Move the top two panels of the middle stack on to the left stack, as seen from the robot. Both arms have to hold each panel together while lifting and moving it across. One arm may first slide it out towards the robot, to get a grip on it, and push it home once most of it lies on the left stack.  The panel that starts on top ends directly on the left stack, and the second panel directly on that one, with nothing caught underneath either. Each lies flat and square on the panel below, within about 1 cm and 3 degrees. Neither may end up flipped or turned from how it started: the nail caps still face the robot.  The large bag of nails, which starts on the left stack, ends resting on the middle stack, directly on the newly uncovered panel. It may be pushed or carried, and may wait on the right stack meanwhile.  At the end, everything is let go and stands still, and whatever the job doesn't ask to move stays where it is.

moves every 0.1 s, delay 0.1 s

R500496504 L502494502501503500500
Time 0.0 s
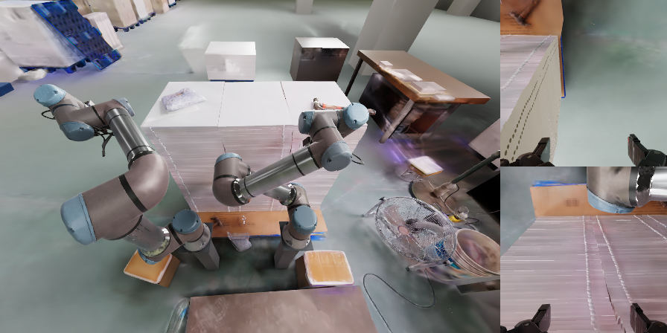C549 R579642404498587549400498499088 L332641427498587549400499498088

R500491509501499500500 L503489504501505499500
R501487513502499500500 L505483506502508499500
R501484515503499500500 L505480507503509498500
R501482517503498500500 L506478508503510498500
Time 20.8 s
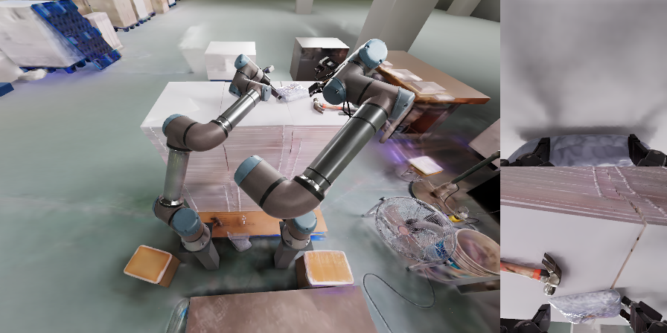C549 R581598448490572568401500485088 L547630510573565521472500596088

L524500504500495500500
L523500505500494500500
L524500505500494500500
L524500506500494500500
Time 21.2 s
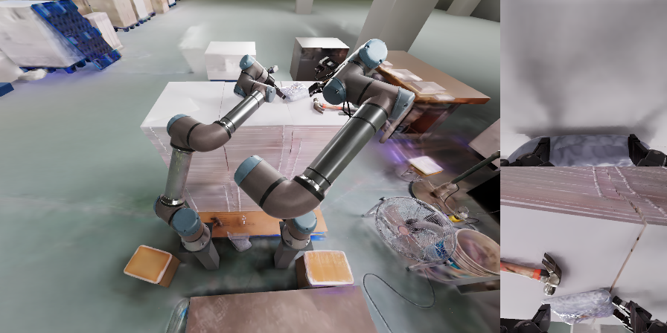C549 R581598448490572568401500485088 L553630510572565524467500595088

L524500506500494500500
L524500506500494500500
L524500506500494500500
L523500506500494500500
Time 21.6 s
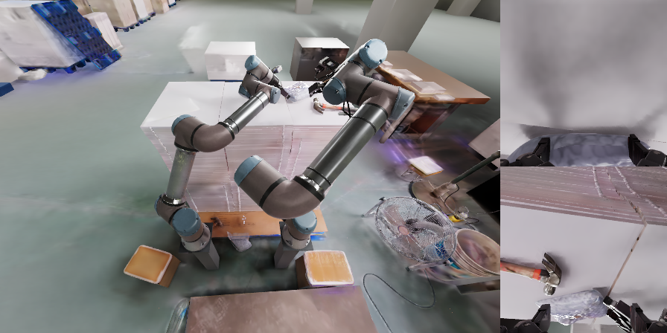C549 R581598448490572568401500485088 L558630512570565528463500593088

L523501506500494500500
L523500507500493500500
L523502507500493500500
L523503508500493501500
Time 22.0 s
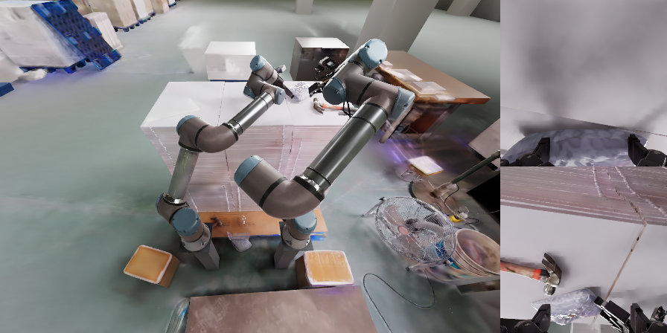C549 R581598448490572568401500485088 L564630513569565532458500591088

L523504508500493501500
L524504508500493501500
L524505508499493501500
L523505508499493500500
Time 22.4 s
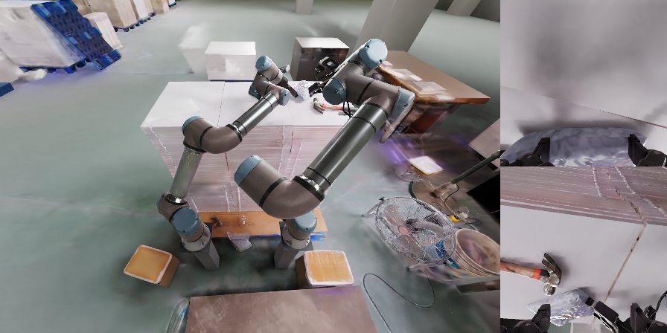C549 R581598448490572568401500485088 L570630515567565536453500588088

L517505506499495500500
L511505504499497500500
L502502500
L495498496
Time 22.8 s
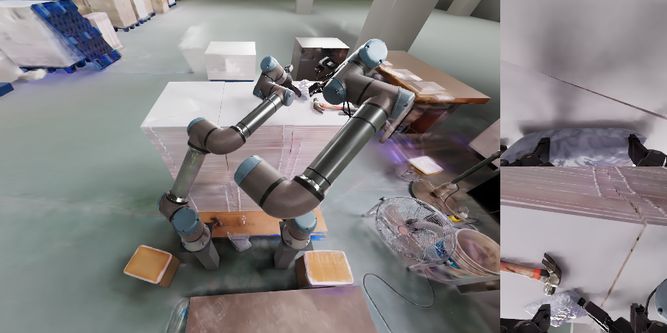C549 R581598448490572568401500485088 L574630516566565538449500586088

L489495493
L486492491
L485486491
L485481492
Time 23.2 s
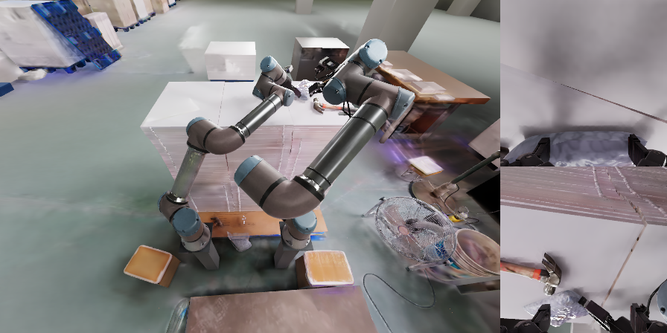C549 R581598448490572568401500485088 L573630515565566538449501586088

L486479492
L486478492
L487477493
L487476493
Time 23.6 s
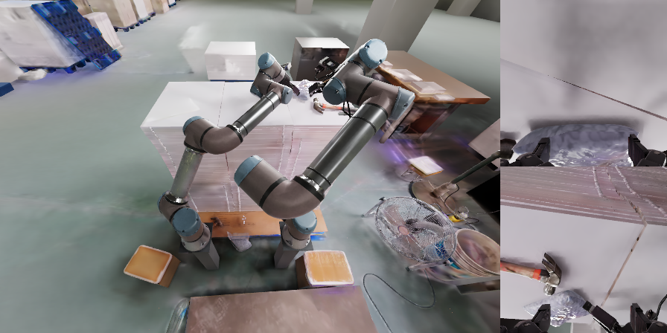C549 R581598448490572568401500485088 L570626513565566538449501586088

L487475493
L487474493
L489479494
L492484496
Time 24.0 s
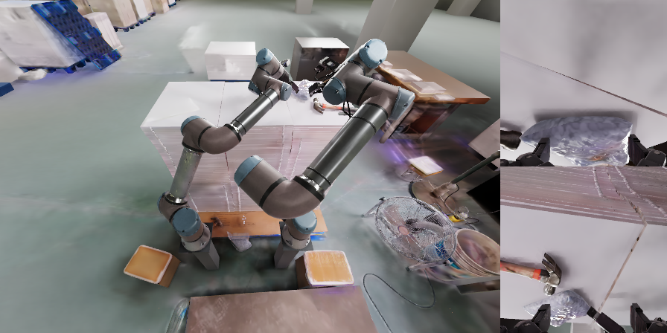C549 R581598448490572568401500485088 L567621511565566538449501586088

L494488497
L496492498
L497494499
L497495499
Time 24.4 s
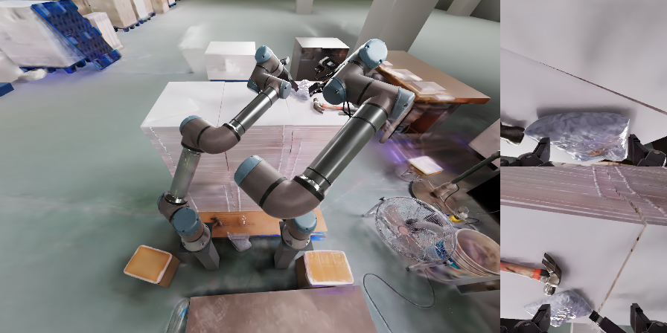C549 R581598448490572568401500485088 L566619511565566538449501586088

L497495500
L498496500
L498497500
L499498500
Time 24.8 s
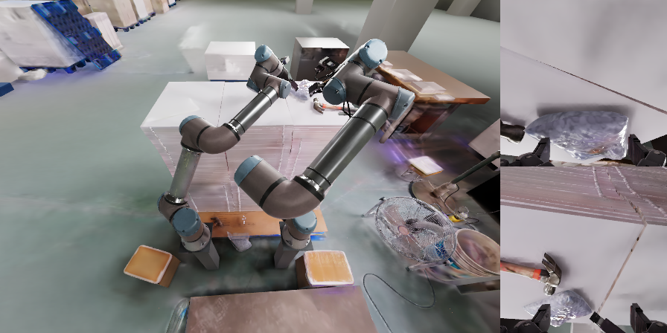C549 R581598448490572568401500485088 L565618511565566538449501586088

hold
hold
hold
hold
R497502505501500501460 L496501496502502501500
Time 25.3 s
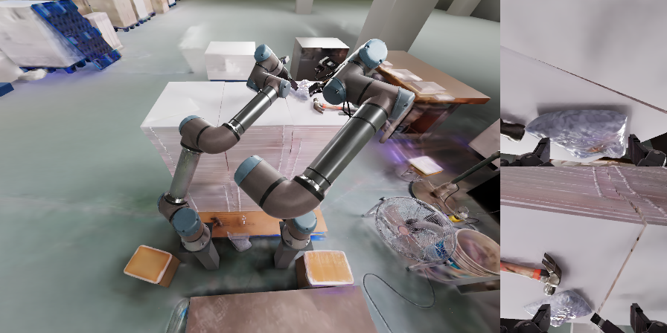C549 R581598448490572568401500485088 L565617511565565538449501586088

R494503510501500501460 L492501492503504501500
R491504515501500501460 L487501488505507502500
R489505519 L484501486506508502500
R489505520501500500460 L483501485506509502500
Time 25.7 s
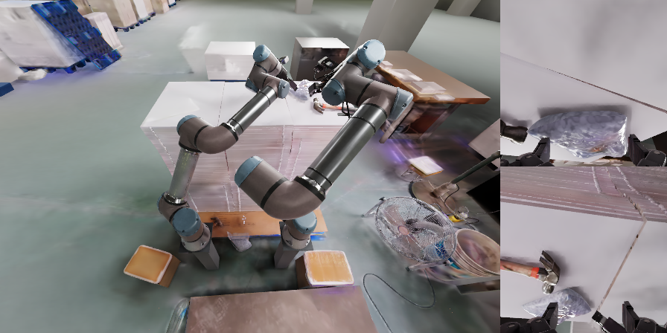C549 R580598450489572569401500485066 L563617509566565538451498587088

R489505521501500500460 L482501485506510502500
R488506521501500500460 L482501484506510502500
R488506521501500500460 L482501484506510502500
R488506521501500500466 L481501484506510502500
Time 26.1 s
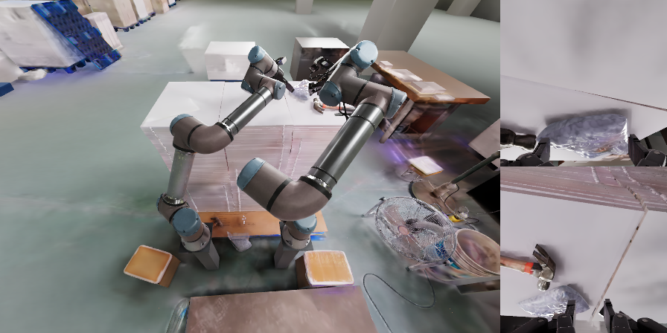C549 R577599455489571570401500485027 L559617506568564536459493591088

R488506521501501500480 L482501484506510502500
R488506521501501500492 L481501484506510502500
R488506521501501500493 L481501484506510502500
R488505521 L481501484506510502500
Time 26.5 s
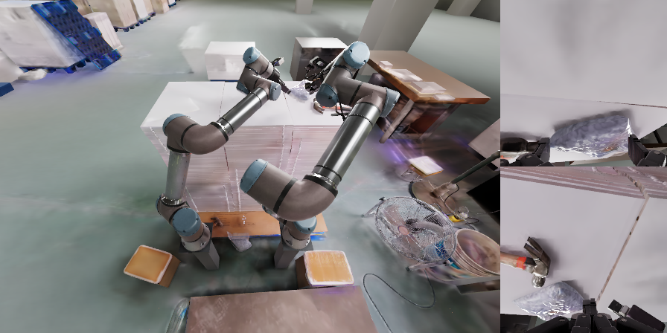C549 R575600460490570570401500485000 L555617502570563533467487593088

R488505521 L481501484506510502500
R488505521 L482501484506509502500
R488506521 L482501484506509502500
R487505521501500501500 L482501484506509501500
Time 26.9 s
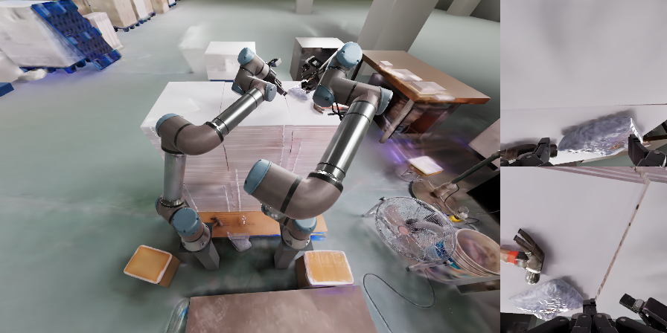C549 R572602465490570571401500486000 L550616498571563531475482595088

R487505521 L482501484506510501500
R487505521 L481501484506510502500
R488505521 L481501484506510502500
R488506521501500500500 L481501484507510502500
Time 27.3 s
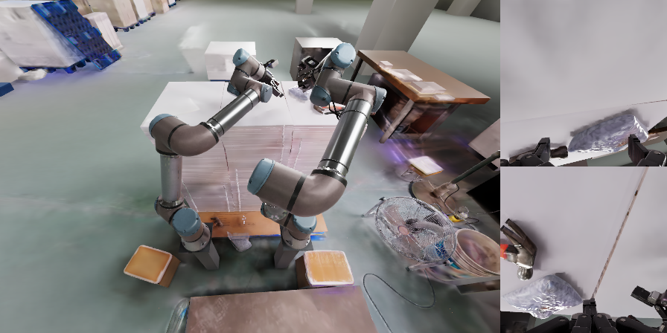C549 R569603470490569571401500486000 L546616494573562528482477596088

R488505521 L481502484507510502500
R488504522 L481502484506510502500
R487504522501501500500 L481501484506510502500
R488504521 L482501484506510502500
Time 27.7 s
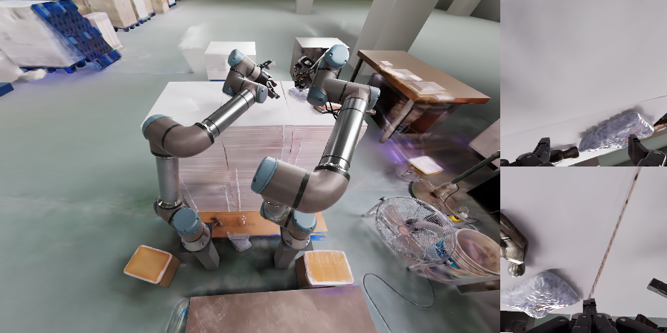C549 R566604475490569572401500486000 L541616490574562526491471595088

R488504521502501500500 L482502484506510502500
R488504521 L482502484506510502500
R488504521 L481502483506510502500
R487505521 L481502483506510502500
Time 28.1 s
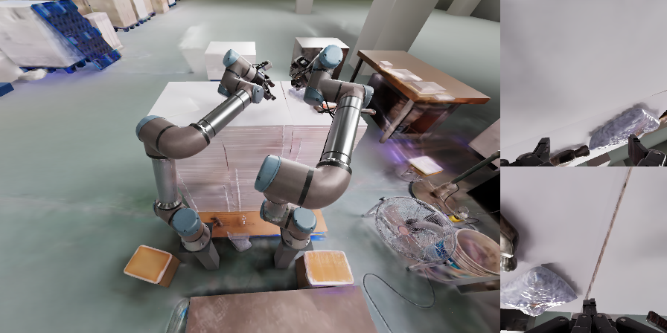C549 R563605480490568573401500486000 L536616487575562523499466594088

R487504521 L481502484506510502500
R487504521501500500500 L481502484506510502500
R488504521 L482502484506510502500
R488504522 L482501484506510502500
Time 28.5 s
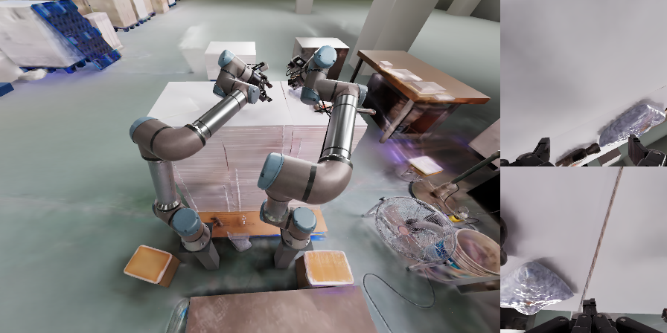C549 R560606485490568573401500487000 L532616483576561520508461592088

R488504522502500501500 L481501483506510502500
R488504521 L482501484506509502500
R488504521 L481502484506509502500
R487504521 L481502484506509502500
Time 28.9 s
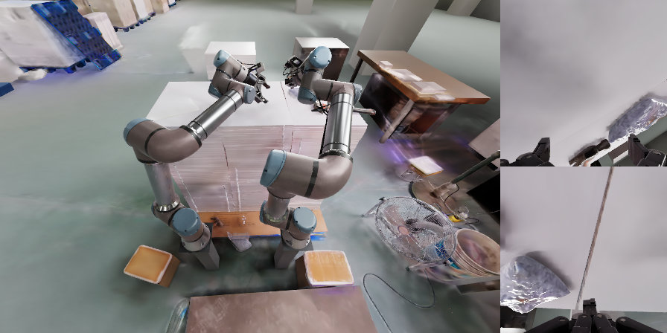C549 R558607490490567574401500486000 L527616479577562517516456589088

R487504521 L481502484506510502500
R487504521501501500500 L481502483506510502500
R488504521 L482502484506510502500
R488504521 L481502484506510502500
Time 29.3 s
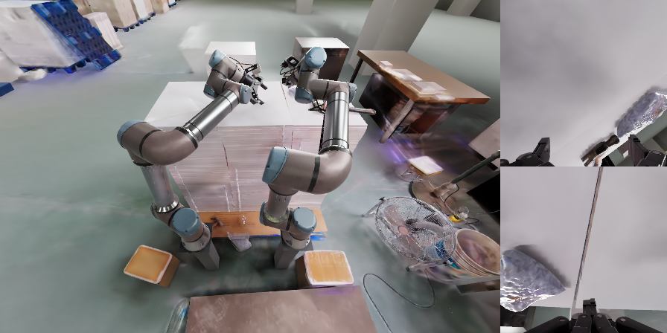C549 R555609495490566574401500487000 L523616475577562514523452585088

R488504521 L481502484506510502500
R488504522501500500500 L481502484506510502500
R487504522 L481502483506510502500
R487504521502500500500 L482502484506510502500
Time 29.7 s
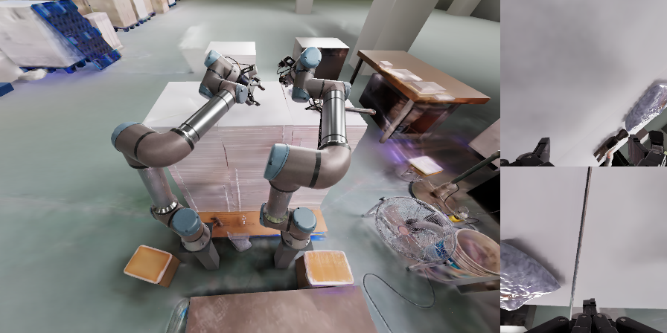C549 R552610500490566575401500487000 L518616471577562511531448580088

R487504521 L482502484506510502500
R488504521 L481502484506510502500
R488504522 L481501484506510502500
R488504522 L481501483506510502500
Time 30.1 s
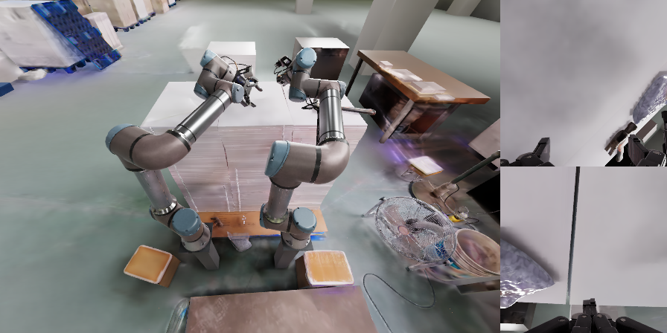C549 R549611505490565576401500487000 L514616468577563507538444574088

R488504521501501500500 L481501484506509502500
R487505521 L481502484506509502500
R487505521 L481502484506509502500
R487505521502500500500 L481502484506510502500
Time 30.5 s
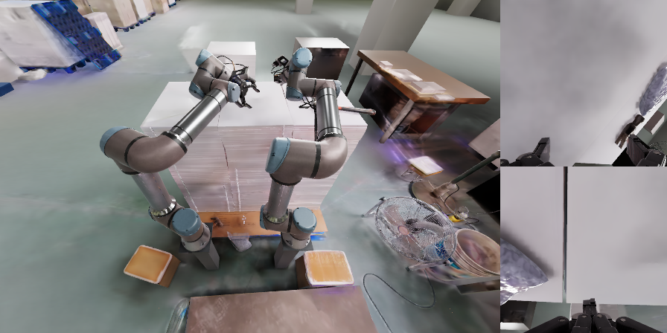C549 R546612510491564576401500488000 L509615464577564505545441567088

R487504522 L481502483506510502500
R488504521 L482502484505510502500
R488504521 L482502484505510502500
R488504521501501500500 L481502484505510502500
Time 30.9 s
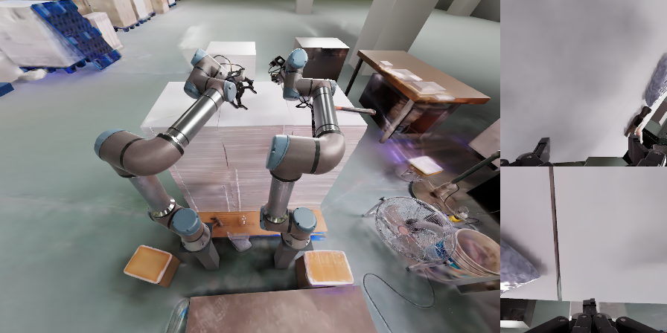C549 R543613515491563577401500488000 L504615460576565502551439560088

R488504521 L481502484506510502500
R487504522 L481501483506510502500
R487504521501501501500 L481501484506510501500
R487505522 L481501484506510501500
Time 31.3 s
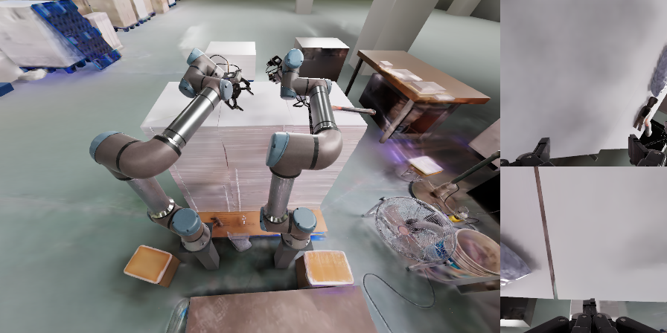C549 R541614520491563577401500488000 L500615456575566499557437553088

R488505521502500501500 L481502484506510502500
R488505522 L481502484506510502500
R488505522 L481502483506510502500
R488504521 L482502484506510502500
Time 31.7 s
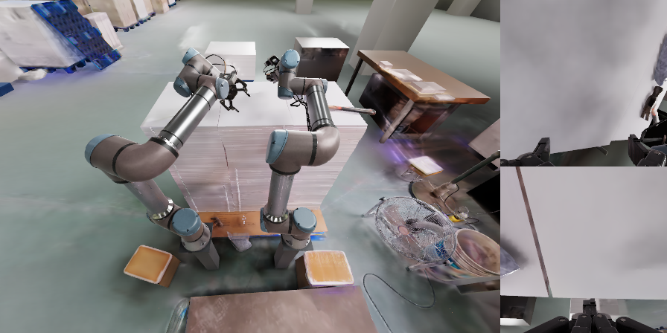C549 R538615525491562578401500488000 L495615452574567496562435544088

R488504521 L482501484506510502500
R488504521501500500500 L482502484506510502500
R488505522 L481501484506510502500
R488505522 L481500484506510502500
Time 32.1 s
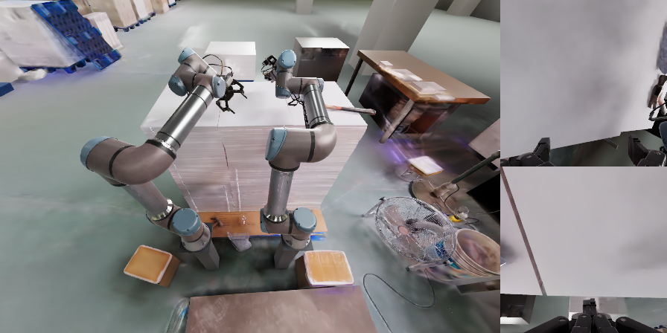C549 R535616530491561578401500488000 L491616448573569493566434535088

R488505522502501500500 L481500484506509502500
R489505522 L481500484506509502500
R489505522 L481500484506509502500
R490506522 L481500484506510502500
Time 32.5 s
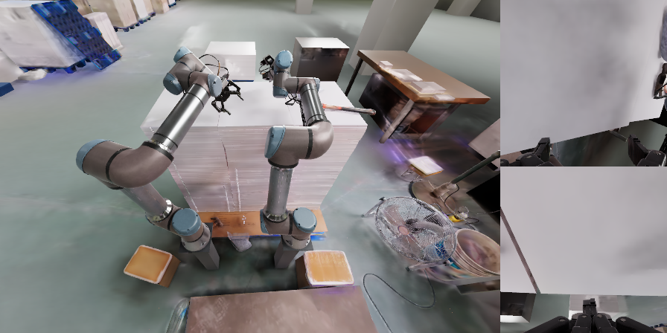C549 R532618536491561579401500489000 L486615445571570491569433526088

R490506523 L481500484506510502500
R490506522 L481501485506510502500
R491506523501500500500 L481501484506510502500
R491506523 L481501484506510502500
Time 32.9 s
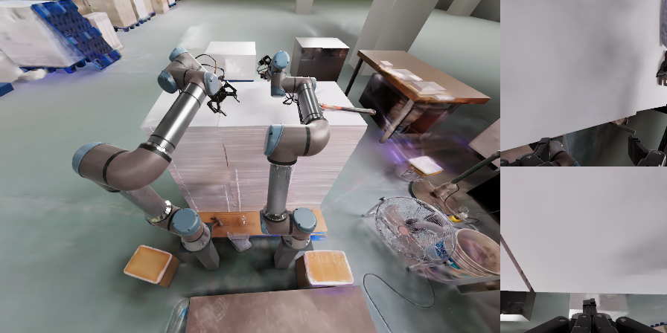C549 R530619541491560579401500489000 L481615441569572489572433517088

R492506523 L481501484506510502500
R492506523 L481501484507510502500
R493506523 L481501485506510501500
R493507523 L481501484507510501500
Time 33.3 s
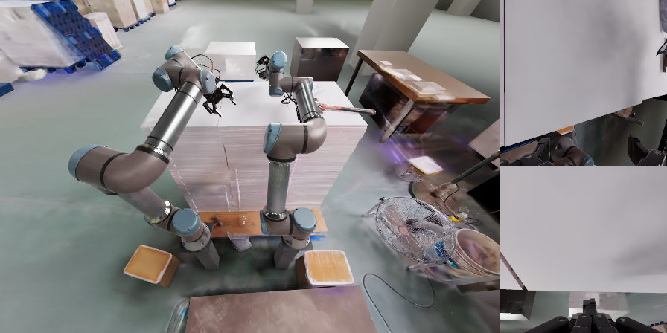C549 R528620546491559580401500489000 L477616437567573487574433507088

R494508523 L482502484506510502500
R494508523 L482503484507510502500
R494508524 L482504483507510502500
R494508523 L482504484507510502500
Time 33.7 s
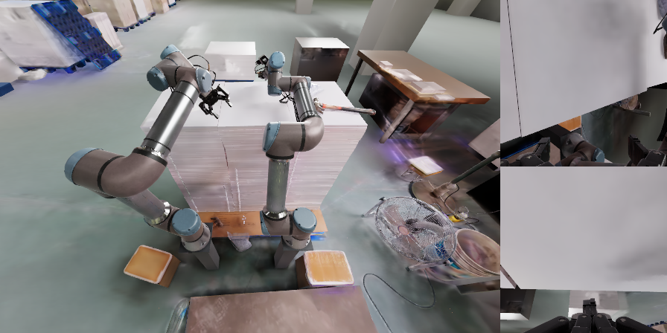C549 R527622552491559580401500489000 L472616433565575486575434497088

R495508523 L483506483505509501500
R496508523 L484509483504508499500
R497508524 L484510483502508498500
R497509524 L485511483502507497500
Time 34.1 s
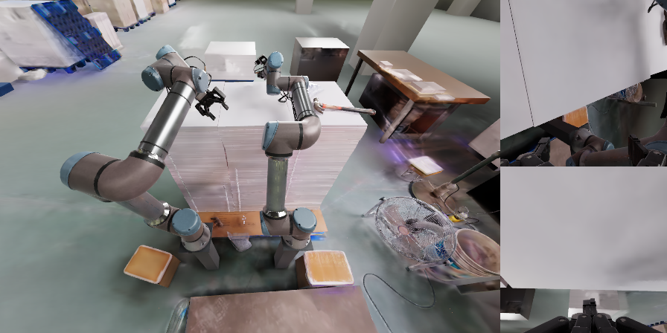C549 R526624557491559580401500489000 L468617429563576485575435488088

R498509524 L485511483501507497500
R498509523 L486511484501506497500
R498508521 L487511485501506497500
R498507520 L488510486501505497500
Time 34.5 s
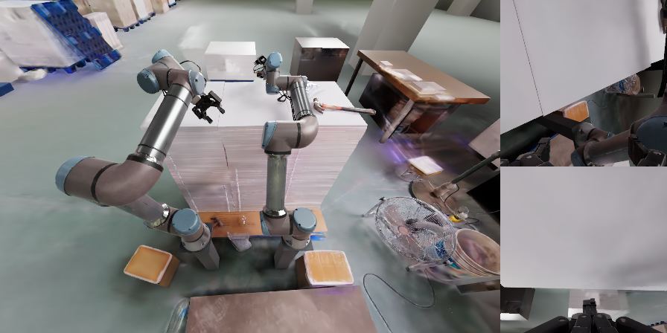C549 R526625563491559580401500489000 L464619425564574482572433483088

R498507518 L489509487501505498500
R498506516 L491509488501504497500
R498506514 L492509489500503497500
R498505512 L493509490499502497500
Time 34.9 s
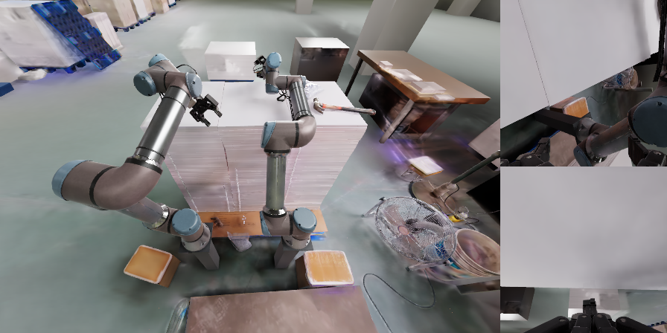C549 R525627567491559580401500489000 L462621422565573480570432479088

R499505511 L494509491499502497500
R499504510 L495508493499501497500
R499504509 L496508493499501497500
R499504508 L496507494
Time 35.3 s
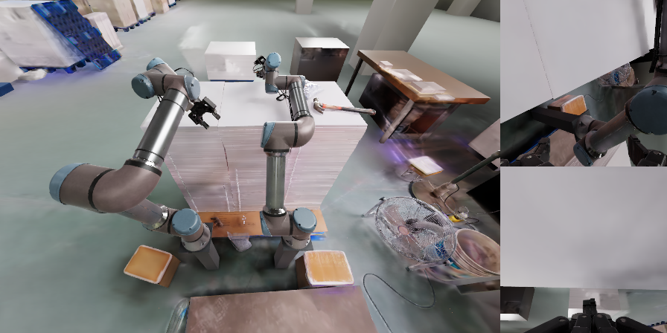C549 R525628570491559580401500489000 L460622420567571479568430478088

R499503506 L497507495
R499502504 L497506495499501498500
R499502503 L498506496
R499502502 L498506496
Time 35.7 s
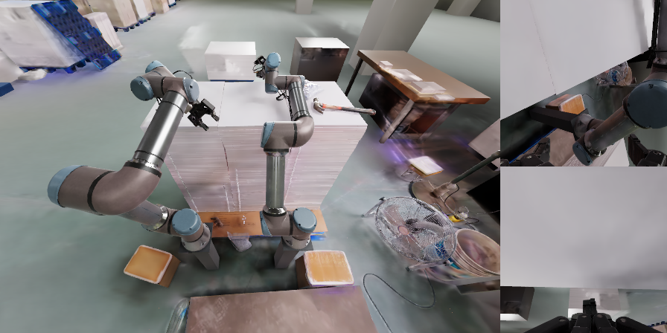C549 R525628572491559580401500489000 L459624418568570478567429478088

R499501501 L498505496499501498500
L498505497
L498505497
L498505497
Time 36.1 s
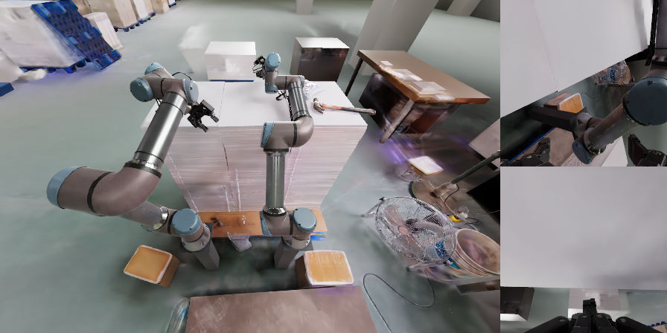C549 R525629572491559580401500489000 L459625418569569478565428478088

L498505497
L499504497499501499500
L499504497
L499504497
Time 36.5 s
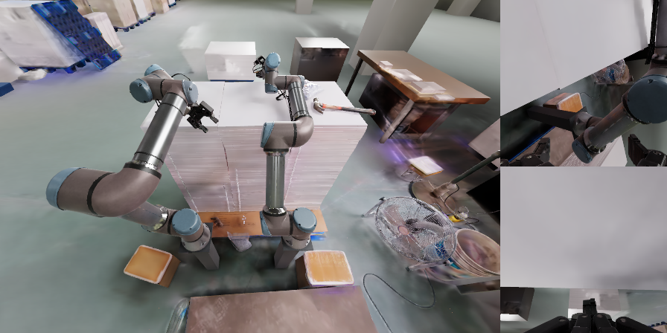C549 R525629572491559580401500489000 L458625417569569477565427478088

L499505498
L498505498499500499500
L498504498
L499503498
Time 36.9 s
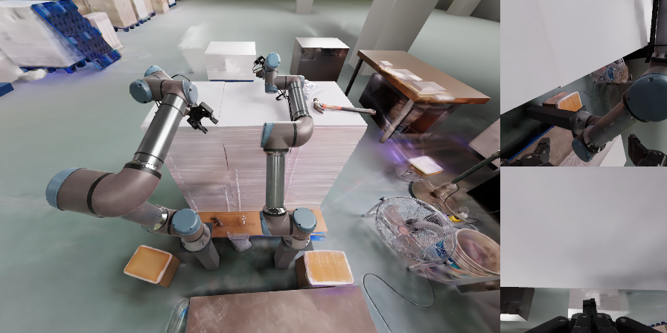C549 R525629572491559580401500489000 L458626416569568476564427478088

L499503499
L500502499
L500502500
hold
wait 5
